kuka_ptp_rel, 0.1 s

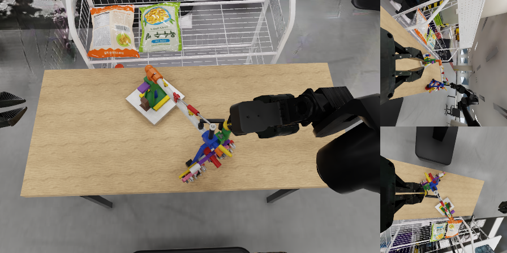R joints -48 -56 50 -141 -2 62 66, 410 -95 243, 26 44 -86, 94 10 34, 0. L joints -39 69 -60 -53 74 -24 -84, 475 401 240, 34 -91 -23, -94 -35 0, 18. Camera 157 10 846, 38 -2 -92, -3 -100 0

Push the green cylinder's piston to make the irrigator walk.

R: PTP_REL {A1 0.38, A2 -0.01, A3 0.15, A4 0.14, A5 0.18, A6 -0.31, A7 -0.38}
L: GRIP(17.9)
